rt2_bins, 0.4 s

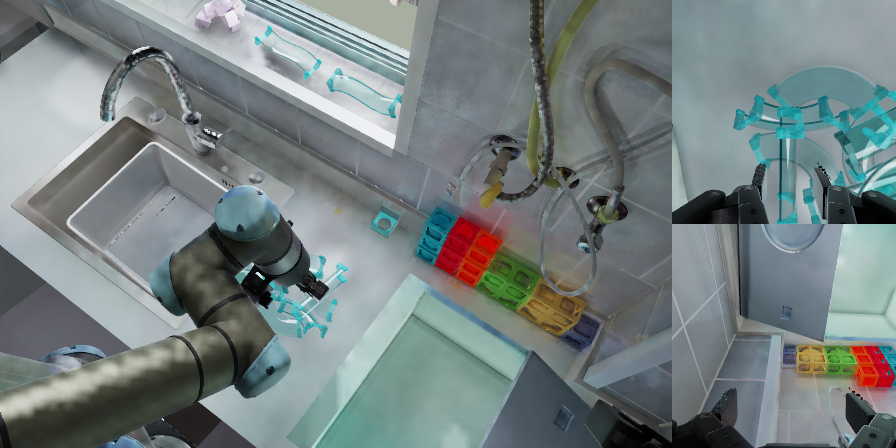R 377 -285 628, 48 -3 -87, 1 100 -3, 88. L 410 181 299, 16 -16 -97, 11 98 -14, 41. Camera 166 -47 1156, 39 27 -88, 56 -83 0

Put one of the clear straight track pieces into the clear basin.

0 128 128 128 128 128 128 0 127 128 127 128 128 128 136
